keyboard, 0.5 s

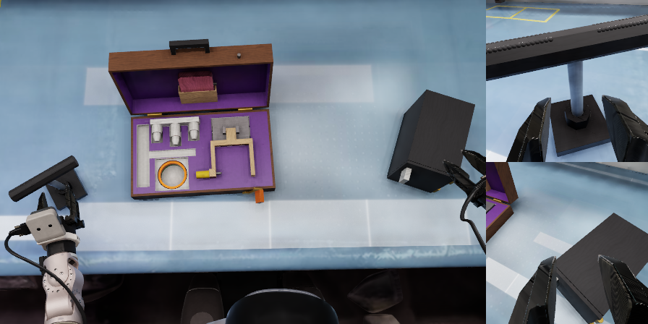R 350 724 203, -42 47 78, 88 1 47, 32. L -358 873 175, -28 30 91, 95 -1 30, 43. Camera 940, 0 96 27, 100 0 0

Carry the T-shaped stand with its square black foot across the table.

L> a4 f5 w15
